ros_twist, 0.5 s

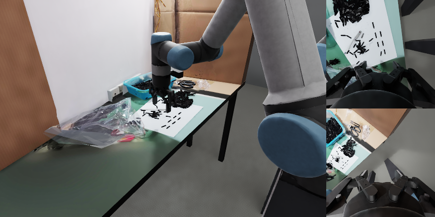R 329 -299 451, -2 1 -100, -65 -76 0, 85. L 557 203 110, 0 0 -100, -97 24 0, 85. Camera 87 813 549, 52 -69 -50, -80 -60 0

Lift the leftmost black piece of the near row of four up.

right_twist: {linear: {x: 0.000, y: 0.000, z: 0.000}, angular: {x: 0.00, y: 0.00, z: 0.00}}
right_gripper: {position: 0.085}
left_twist: {linear: {x: 0.000, y: 0.000, z: -0.011}, angular: {x: 0.00, y: -0.01, z: -0.02}}
left_gripper: {position: 0.085}
